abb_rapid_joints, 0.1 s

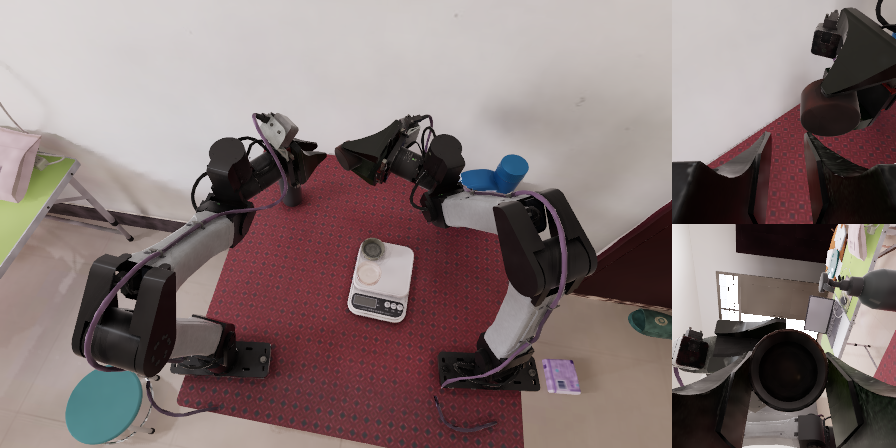R joints 22 104 52 57 -41 88, 376 27 252, 45 89 7, 11 2 -99, 55. L joints -12 75 38 39 36 1, 367 94 268, 67 -74 3, -74 -67 -3, 27. Camera -141 32 864, 49 2 -87, 5 -100 0
T_ROB_R: MoveAbsJ [22.0,104.3,52.3,56.8,-40.7,88.1], vmax, fine, tool0;
T_ROB_R: g_MoveTo 55.1;
T_ROB_L: MoveAbsJ [-12.4,75.0,37.6,39.3,35.6,0.7], vmax, fine, tool0;
T_ROB_L: g_MoveTo 26.6;

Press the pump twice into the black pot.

T_ROB_R: MoveAbsJ [24.1,106.3,62.7,34.2,-44.0,51.7], vmax, fine, tool0;
T_ROB_R: g_MoveTo 40.1;
T_ROB_L: MoveAbsJ [-4.9,77.4,51.8,8.9,36.8,10.8], vmax, fine, tool0;
T_ROB_L: g_MoveTo 0.0;
